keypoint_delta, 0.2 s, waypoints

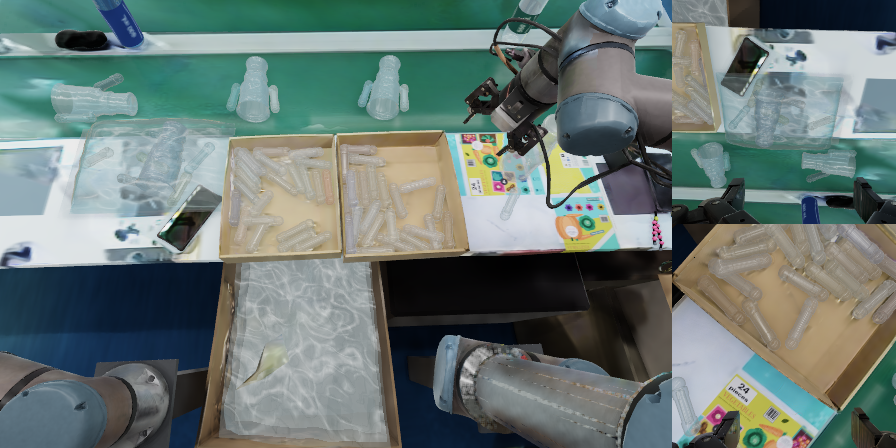R 314 573 408, -8 99 13, -68 -15 72, 87. L -465 339 268, -1 87 48, -100 2 -5, 88. Camera 757, 2 94 35, 100 -2 0

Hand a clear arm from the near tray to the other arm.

R445566507494492468528511497
